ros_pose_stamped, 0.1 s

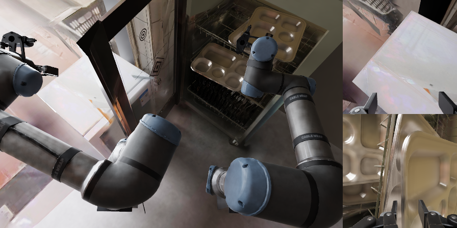R 557 -346 323, 65 -35 -67, 59 -32 74, 34. L 379 529 369, 49 -1 -87, -1 -100 0, 88. Camera -119 44 994, 47 0 -88, 1 -100 0
right_pose: {position: {x: 0.5568, y: -0.3461, z: 0.3234}, orientation: {x: 0.786, y: 0.468, z: 0.206, w: 0.347}}
right_gripper: {position: 0.0342}
left_pose: {position: {x: 0.3785, y: 0.5295, z: 0.3692}, orientation: {x: 0.967, y: -0.006, z: 0.255, w: 0.004}}
left_gripper: {position: 0.0876}

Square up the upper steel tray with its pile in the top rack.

right_pose: {position: {x: 0.5575, y: -0.3469, z: 0.3214}, orientation: {x: 0.786, y: 0.468, z: 0.207, w: 0.347}}
right_gripper: {position: 0.0000}
